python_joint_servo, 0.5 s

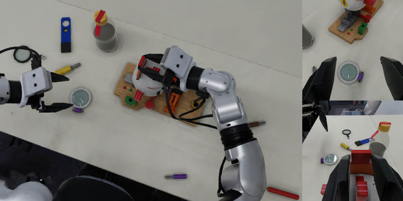R joints -68 -35 46 27 51 13 54, 351 46 179, 8 96 -26, 100 -7 2, 23. L joints -89 111 -111 -11 -69 -9 -47, 246 200 130, 39 -71 -59, -87 -49 1, 56. Camera 84 -55 941, 24 8 -97, 31 -95 0
right.servo_j([-1.188, -0.605, 0.803, 0.467, 0.898, 0.235, 0.937])
right.gripper.move(0.023)
left.servo_j([-1.551, 1.933, -1.929, -0.189, -1.211, -0.157, -0.824])
left.gripper.move(0.056)

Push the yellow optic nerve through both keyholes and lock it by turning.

right.servo_j([-1.165, -0.575, 0.817, 0.521, 0.871, 0.177, 0.953])
right.gripper.move(0.000)
left.gripper.move(0.057)
